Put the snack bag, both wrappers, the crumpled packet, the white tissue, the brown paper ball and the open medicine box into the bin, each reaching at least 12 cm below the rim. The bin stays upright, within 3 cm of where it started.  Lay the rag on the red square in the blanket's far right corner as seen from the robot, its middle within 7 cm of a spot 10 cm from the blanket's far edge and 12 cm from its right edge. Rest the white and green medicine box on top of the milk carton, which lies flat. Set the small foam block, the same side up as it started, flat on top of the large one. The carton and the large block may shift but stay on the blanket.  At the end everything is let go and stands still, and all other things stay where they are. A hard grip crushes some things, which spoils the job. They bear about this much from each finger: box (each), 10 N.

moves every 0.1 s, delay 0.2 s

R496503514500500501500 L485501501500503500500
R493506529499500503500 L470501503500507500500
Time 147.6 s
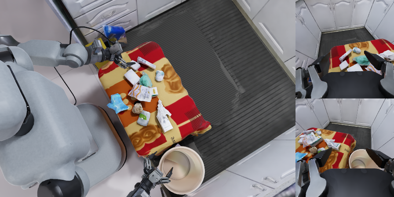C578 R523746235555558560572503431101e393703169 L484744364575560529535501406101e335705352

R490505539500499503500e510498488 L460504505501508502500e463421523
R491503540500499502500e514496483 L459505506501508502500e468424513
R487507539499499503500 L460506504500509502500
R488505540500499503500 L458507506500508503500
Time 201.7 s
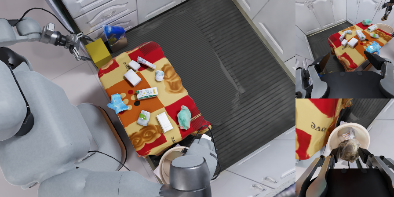C578 R555786230498598479588492453054e527627227 L433746369579562496494501400101e306655331

R504535486
R503536487
R502536487
R501536487e503534492
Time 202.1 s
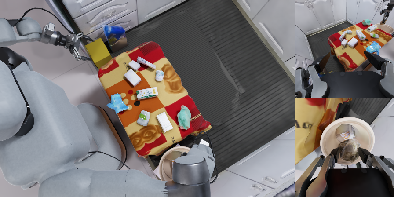C578 R556800224498598479588492453054e530640226 L433746369579562496494501400101e306655331

R500535487e502534491
R498535487502500499490
R496535487504500499490
R493535484504500499490
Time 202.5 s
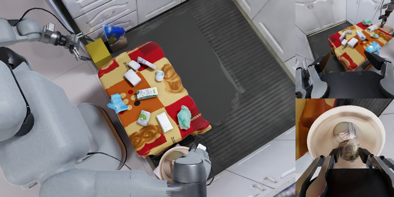C578 R556814219498598480588492453054e531653224 L433746369579562496494501400101e306655331

R492534485504500499490
R491534485504500500490
R491534485503500500490e494532481
R491534484503500499490e493532480
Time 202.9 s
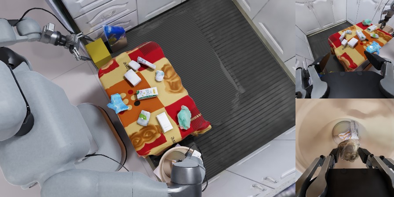C578 R553828214499599486588494452054e530664220 L433746369579562496494501400101e306655331

R491534487504501499490
R491534486504500499490
R492534485504500499490
R491533484504500499490
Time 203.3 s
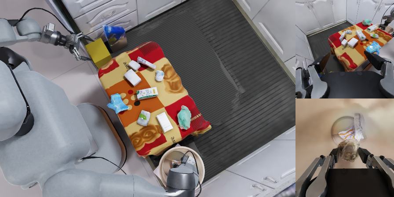C578 R549841209500600491588496452054e527677214 L433746369579562496494501400101e306655331

R493529485503500499490
R495521488
R498516492502501499490e490518489
R498515497e490516490
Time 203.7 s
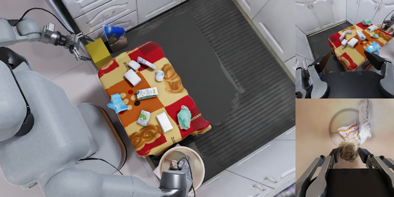C578 R545853203500600496588498452054e523689211 L433746369579562496494501400101e306655331

R497513494502500499490
R498511495
R499508496
R500507498
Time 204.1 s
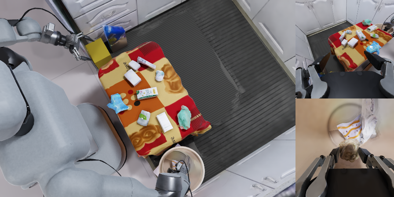C578 R544858201501600499588499452054e519695208 L433746369579562496494501400101e306655331

R499506500501500500490
R499506499
R499506498501500499490
R500506499
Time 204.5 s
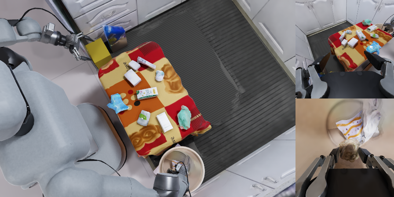C578 R543861200501600500588499452054e517698208 L433746369579562496494501400101e306655331

R499504499
R501501501501500500525
R501500502501500500525
R501500501500500500519
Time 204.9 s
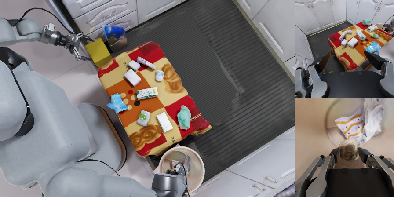C578 R543863199502600500588499452056e516700207 L433746369579562496494501400101e306655331

R501500500500500500506
hold
hold
hold
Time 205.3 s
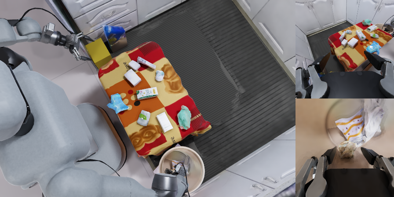C578 R543863199502600501588499452076e517699207 L433746369579562496494501400101e306655331

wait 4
R506478509497500500500
R512456518494500501500
R519442527494500501500
R516442526494500502500e522442498
R513443524494500502500e515447494
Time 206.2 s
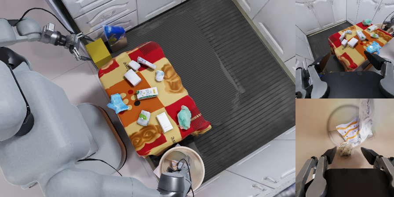C578 R547852203501600495588496452077e522688209 L433746369579562496494501400101e306655331

R515444527495501501500
R515443529495500501500
R515443525494500501500
R511442525497496501500
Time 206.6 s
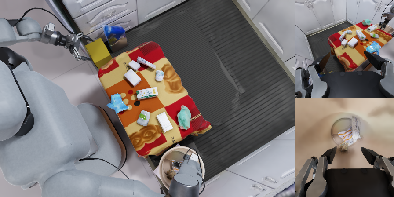C578 R553830212499599485588494452077e529667209 L433746369579562496494501400101e306655331

R507441525500492501500
R500441522502489501520
R497441520504487501520
R489443522505487502514
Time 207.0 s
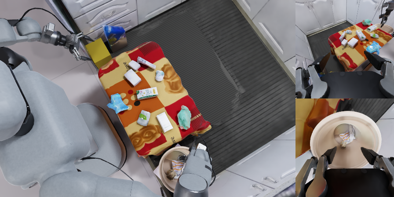C578 R557807222499598482591493459079e530648211 L433746369579562496494501400101e306655331

R485445526505487502500e488447503
R479460526504489502500e490458512
R477473522502491501500
R474482519502492501500
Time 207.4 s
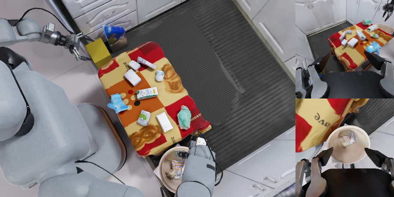C578 R553785232499599488597498476095e527629209 L433746369579562496494501400101e306655331

R472488521502491501500
R470494523502491501500e496486518
R468497524503491501500e497488521
R469498520502492501500
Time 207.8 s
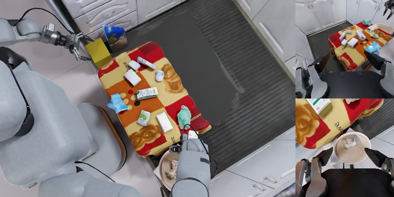C578 R544779240500600492599499487095e524621212 L433746369579562496494501400101e306655331

R468500519502492501500
R467500522503492501500
R466500522503491502500
R466501522502491502500e499499517
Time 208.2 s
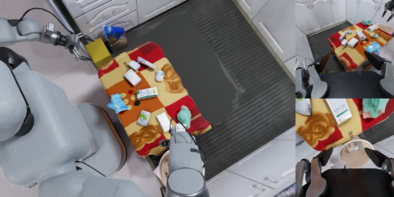C578 R532778249500600495600500499095e523618219 L433746369579562496494501400101e306655331

R468501522502491501500e500499519
R467501521502492501500
R467501521503492501500
R467501522503491502500
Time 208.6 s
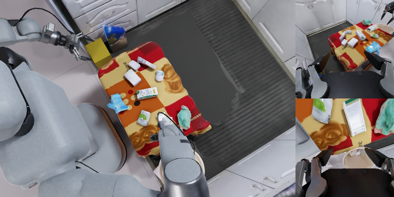C578 R520778258499600499599501511095e523618225 L433746369579562496494501400101e306655331

R467501521502491502500
R468501522502492501500
R467501522503492501500
R467500521503491501500
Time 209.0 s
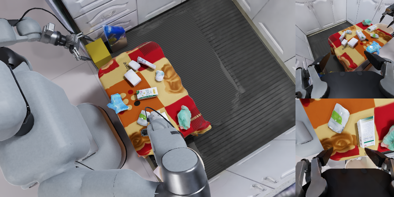C578 R508779267497600502598502522095e523619231 L433746369579562496494501400101e306655331

R467500521502491501500
R467501522502491501500
R468501521503492502500e503514509
R468501520503492502500e504516506
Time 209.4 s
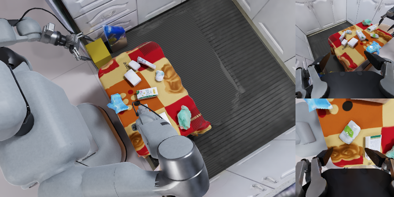C578 R496779276496600506594502533095e523622238 L433746369579562496494501400101e306655331

R468501521503492501500
R467500522502491501500
R467500522502491501500
R469500522503492501500e502518512
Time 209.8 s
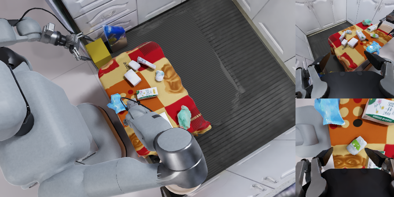C578 R484780285493599509590502544095e524627243 L433746369579562496494501400101e306655331

R469501521503492501500e503521509
R471501520502493502500
R476500517502493501500
R483500514502495500500
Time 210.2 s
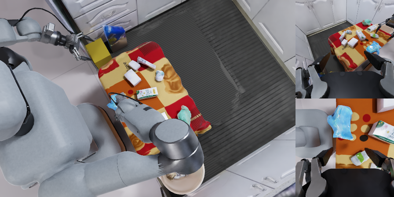C578 R472780293491599511584502554095e523632249 L433746369579562496494501400101e306655331

R489501508501497500500e501510503
R491501507501498500500e502511500
R492500507501498500500
R492500507
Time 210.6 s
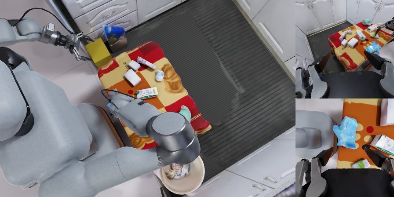C578 R465780298489599512581501559095e522635254 L433746369579562496494501400101e306655331

R494500506501498500500
R495500504
R496500504501498500500
R495500504
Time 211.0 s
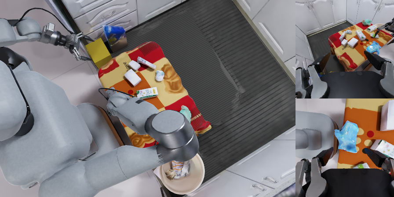C578 R462780300489598513579501561095e522637256 L433746369579562496494501400101e306655331

R495501504e501506500
R496501503500499500500e501507500
R498500502
hold
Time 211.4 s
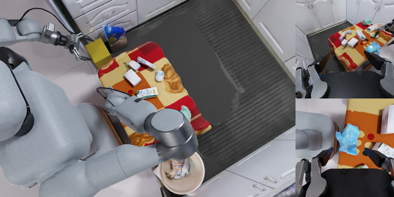C578 R460780302488598514578501563095e522639257 L433746369579562496494501400101e306655331

hold
hold
R502515500
R503530501
R503539499499499500500
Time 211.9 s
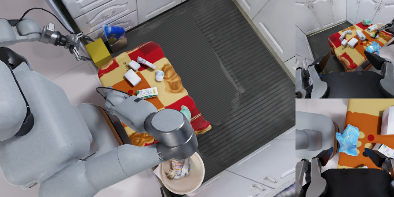C578 R459781302488598514578501563095e522641257 L433746369579562496494501400101e306655331

R503529499e503530499
R502519499e504524493
R500513500
R500512501
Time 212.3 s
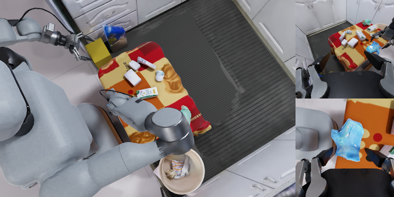C578 R460792302488598513577501564095e522650259 L433746369579562496494501400101e306655331

R501508500500500500492
R500503499500500500492
R500501499500500500484
R500500500500500500484
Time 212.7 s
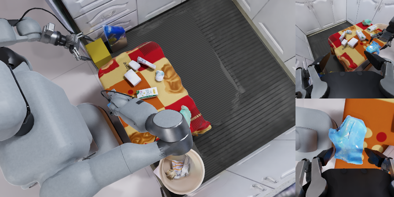C578 R461796303488598513577501564092e523654258 L433746369579562496494501400101e306655331

R500500499500500500484
R500500500500500500484
R500500500500500500484
R500500500500500500484
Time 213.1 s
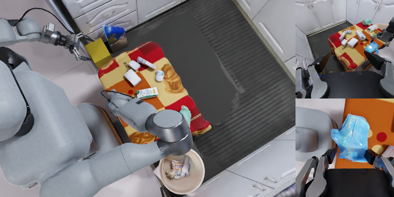C578 R461796303488598513577501564072e523654258 L433746369579562496494501400101e306655331

R500500500500500500484
R500500500500500500484
R500500500500500500484
R500500500500500500484
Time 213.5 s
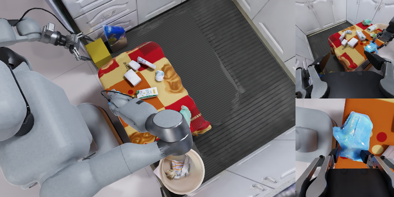C578 R461796303488598513577501564055e523654258 L433746369579562496494501400101e306655331

R500500500500500500484
R500500500500500500492
R500500500500500500492
R500491500500500500492
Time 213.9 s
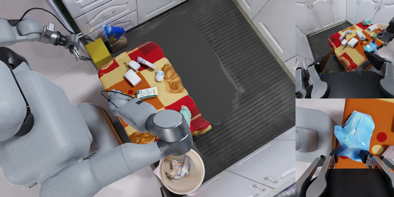C578 R461796303488598513577501564053e523654258 L433746369579562496494501400101e306655331

R500482500
R500470501e505481488
R499462501e504474487
R498474501
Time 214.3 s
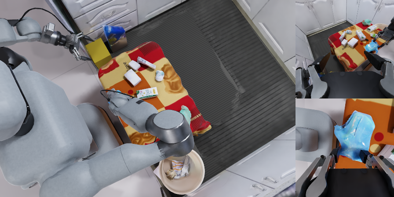C578 R461792302488598513577501564053e523651257 L433746369579562496494501400101e306655331

R499490501
hold
hold
hold
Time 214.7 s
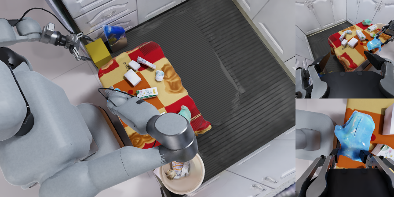C578 R460784303488598513577501564052e524645253 L433746369579562496494501400101e306655331

R510494489499503499490
R519489479497506499490
R524486475496508499490
R524488475496508499490e500472484
R525491474496508498490e498471487
R528493473496507498490
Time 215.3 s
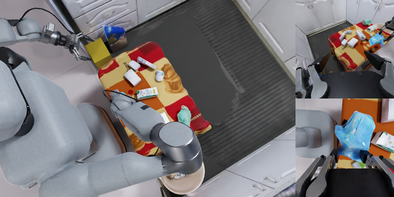C578 R468780295490599510582503557052e526640246 L433746369579562496494501400101e306655331

R528496474497508499490
R528498474497508499490e498480487
R527499474496508498490e495478493
R529499473496507498490
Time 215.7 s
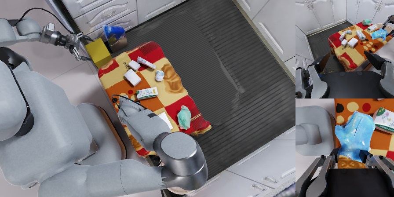C578 R478777285492599506588504547052e526631239 L433746369579562496494501400101e306655331

R528500474496508499490
R529501474496509498490e496484492
R529500475496508498490e494482497
R530500474496507498490
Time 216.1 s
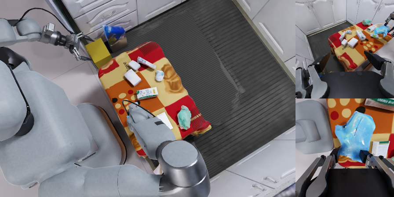C578 R488777274494600502593505537052e525625234 L433746369579562496494501400101e306655331

R531500475497508498490
R530500475497509498490
R530500474496509498490e495488497
R530500474496508499490e494487502
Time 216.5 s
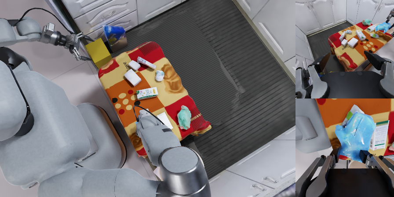C578 R499777264496600497596504526052e524620230 L433746369579562496494501400101e306655331

R532500474496507498490
R532500474496508498490
R530500475496509498490
R531500475496508498490
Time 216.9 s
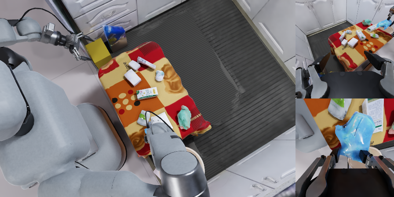C578 R510777253497600492599505515052e522616228 L433746369579562496494501400101e306655331

R530500475496508498490e497495500
R531500474497508498490e497495501
R531499474496508498490
R531499473496508498490
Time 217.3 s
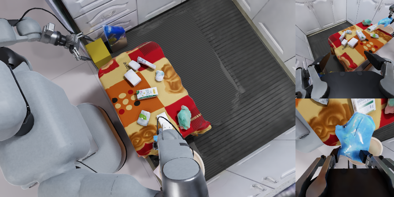C578 R520777243497599487600503503052e522615225 L433746369579562496494501400101e306655331

R531500475496508498490
R531500474497508498490
R531500475497507498490
R530500473497507498490
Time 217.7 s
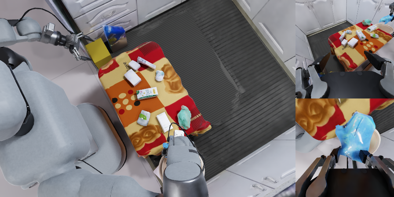C578 R531777233497598482600502492051e522615223 L433746369579562496494501400101e306655331

R530502474498504499490
R529504472
R529505473
R522516477e507519479
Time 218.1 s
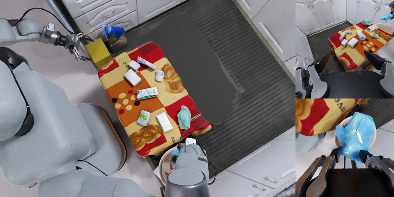C578 R542777223497598479599500486051e523617219 L433746369579562496494501400101e306655331

R514527480e510528479
R507532484
R507533487
R506535488
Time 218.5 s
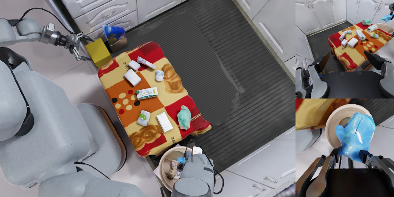C578 R549785214497598479599500485051e526625213 L433746369579562496494501400101e306655331

R503536487e507534488
R503536487e505535487
R503536488
R504536490
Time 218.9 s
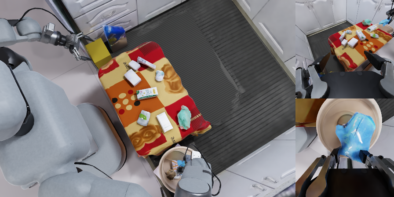C578 R551798209497598479599500485051e529637211 L433746369579562496494501400101e306655331

R502537491501500499490
R500538494
R498537496502500499490
R498537500504500499490e497535491
